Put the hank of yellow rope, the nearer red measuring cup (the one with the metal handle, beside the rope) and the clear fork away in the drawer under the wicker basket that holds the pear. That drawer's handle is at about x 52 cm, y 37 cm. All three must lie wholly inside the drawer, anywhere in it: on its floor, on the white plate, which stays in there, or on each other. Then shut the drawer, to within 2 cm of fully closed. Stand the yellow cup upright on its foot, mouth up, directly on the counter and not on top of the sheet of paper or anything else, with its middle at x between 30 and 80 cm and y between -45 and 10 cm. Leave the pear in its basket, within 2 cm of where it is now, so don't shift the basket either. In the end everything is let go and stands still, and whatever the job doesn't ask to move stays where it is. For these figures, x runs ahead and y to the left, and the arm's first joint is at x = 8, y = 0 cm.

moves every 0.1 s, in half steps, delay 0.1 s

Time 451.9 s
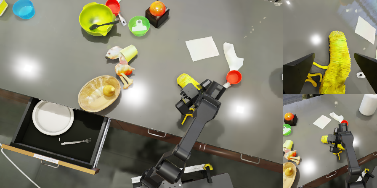C574 R559727320491582557576469558087

R528506509
R508502502
hold
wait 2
R500514512
R500530525503498501500
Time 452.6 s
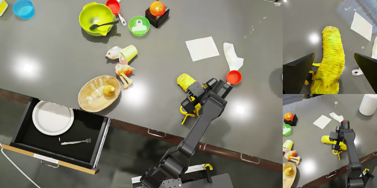C574 R564728322493582557576468557087

R500550541
R501562550503496501500
R499560544
R498554533
R499540519
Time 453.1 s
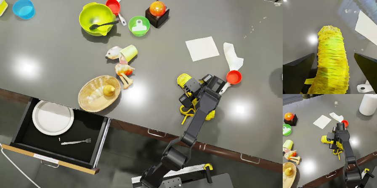C574 R564741332491581558574467558087

R500534512
R501518506500500500460
R499506503501500502460
R502500499500500500460
R500498500500500500460
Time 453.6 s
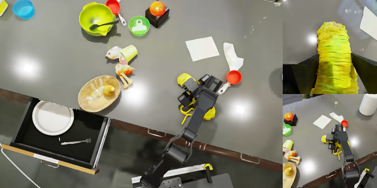C574 R564746334491581558574467558060

R500498500500500500460
R500498500500500500460
R501482497
R502470492
R504448479
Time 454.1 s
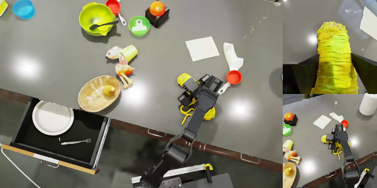C574 R564744333491581557575468558060

R504430470
R505424463499500498490
R505428460498500497490
R505448468
R503462477
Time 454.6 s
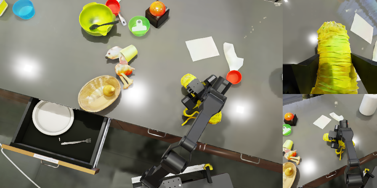C574 R565729326492582557574467558060

R501482490
R500492496
hold
hold
hold
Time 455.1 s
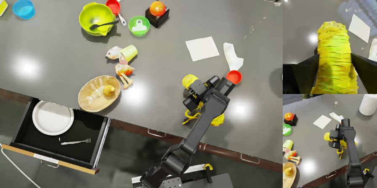C574 R566725324492582557574467558059

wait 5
R481498495
R464492488499498498490
R427488476499494498490
R405480469500492500490
R380480462498486501490
R371476458498484501490
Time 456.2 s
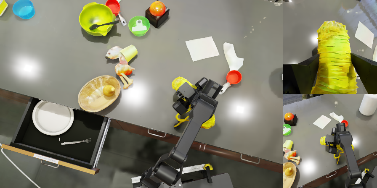C574 R547721318489582556570466563059

R365478456498480501490
R365478456498478501490
R366482453500474500490
R366484453500474500490
R366488453498470501490
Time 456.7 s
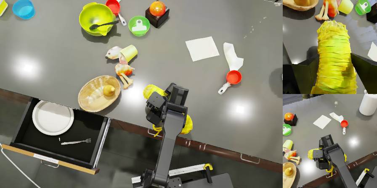C574 R512715307478582552555466576059

R365488452498466501490
R365492452501462502490
R365494452501460502490
R365498452498460501490
R364498450500458500490
